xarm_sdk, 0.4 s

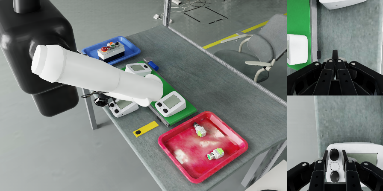R 223 8 40, 25 21 -95, 97 -1 25, 29. L 256 151 76, 55 -32 -77, -82 -3 -57, 0. Camera -60 -775 870, 37 62 -69, 86 -52 0
right.set_servo_cartesian([223.0, 8.4, 40.0, 165.2, -12.1, 92.6])
right.set_gripper_position(281)
left.set_servo_cartesian([255.9, 150.8, 75.9, -143.6, -16.1, -99.7])
left.set_gripper_position(0)

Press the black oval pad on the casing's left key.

right.set_servo_cartesian([239.1, -23.9, 60.6, 166.8, -11.3, 97.8])
right.set_gripper_position(0)
left.set_servo_cartesian([243.7, 109.2, 70.4, -147.1, -29.6, -104.5])
